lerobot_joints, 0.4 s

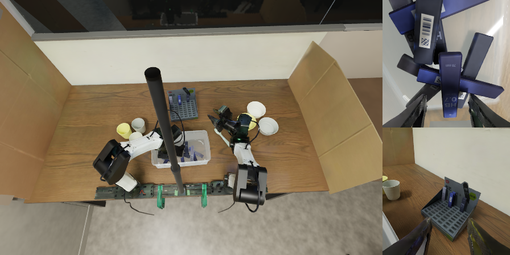R joints -9 67 27 31 -54 -15, 334 -167 235, 70 71 -10, 71 -69 11, 39. L joints -44 89 52 -50 -4 56, 194 86 49, 8 4 -100, -99 16 -7, 46. Camera -166 -43 1007, 48 -2 -88, -4 -100 0
{"right_j1.pos": -8.7, "right_j2.pos": 66.6, "right_j3.pos": 27.0, "right_j4.pos": 30.6, "right_j5.pos": -54.3, "right_j6.pos": -15.1, "right_grip.pos": 42, "left_j1.pos": -44.4, "left_j2.pos": 89.4, "left_j3.pos": 52.3, "left_j4.pos": -50.4, "left_j5.pos": -4.4, "left_j6.pos": 55.7, "left_grip.pos": 50}

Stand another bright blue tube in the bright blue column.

{"right_j1.pos": -8.7, "right_j2.pos": 66.6, "right_j3.pos": 27.0, "right_j4.pos": 30.6, "right_j5.pos": -54.3, "right_j6.pos": -15.1, "right_grip.pos": 42, "left_j1.pos": -44.3, "left_j2.pos": 90.0, "left_j3.pos": 52.3, "left_j4.pos": -50.9, "left_j5.pos": -4.3, "left_j6.pos": 55.8, "left_grip.pos": 50}
